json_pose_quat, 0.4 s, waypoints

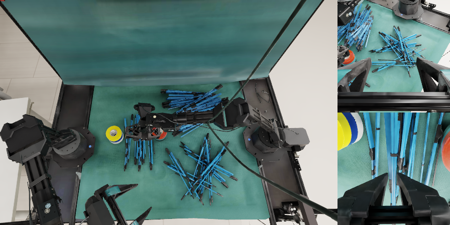R 9 145 87, -3 32 -95, 6 -95 -32, 9. L -258 96 365, 49 -76 -43, -84 -54 1, 70. Camera -287 19 980, 43 -2 -90, -4 -100 0
{"right": {"position": [0.009, 0.145, 0.087], "rotation": [0.162, -0.986, -0.030, 0.010], "gripper": 0.009}, "left": {"position": [-0.258, 0.096, 0.365], "rotation": [0.258, 0.746, -0.401, 0.465], "gripper": 0.070}}

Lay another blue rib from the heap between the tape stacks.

{"right": {"position": [0.042, 0.162, 0.063], "rotation": [0.163, -0.987, -0.007, 0.009], "gripper": 0.000}}
